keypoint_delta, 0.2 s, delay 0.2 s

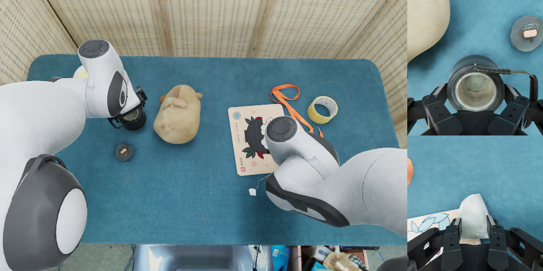R 303 842 224, 37 93 -3, -10 1 -99, 35. L -244 804 405, 0 100 0, -80 0 -59, 80. Camera 879, 1 93 37, 100 -1 0

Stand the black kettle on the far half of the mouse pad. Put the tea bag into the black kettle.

R505485497485504468491504537 L500477438536500520463499481
